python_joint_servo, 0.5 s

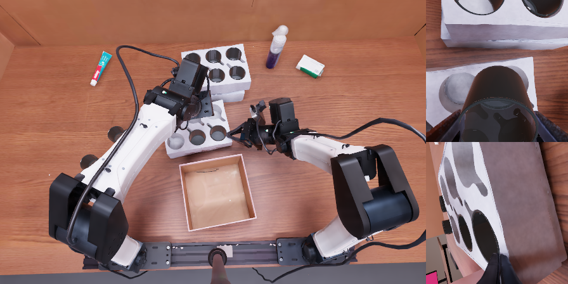R joints 15 105 48 6 -49 44, 343 -33 67, 21 83 -52, -9 -51 -85, 0. L joints -25 103 82 -40 0 -30, 401 61 152, 44 -20 -87, 3 -97 24, 50. Camera 64 30 795, 33 -1 -94, -2 -100 0
right.servo_j([0.253, 1.839, 0.830, 0.104, -0.858, 0.769])
right.gripper.move(0.000)
left.servo_j([-0.438, 1.789, 1.425, -0.704, -0.002, -0.530])
left.gripper.move(0.050)

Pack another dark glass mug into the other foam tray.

right.servo_j([0.259, 1.846, 0.818, 0.079, -0.828, 0.780])
left.servo_j([-0.493, 2.057, 1.762, -0.973, -0.007, -0.534])
left.gripper.move(0.037)
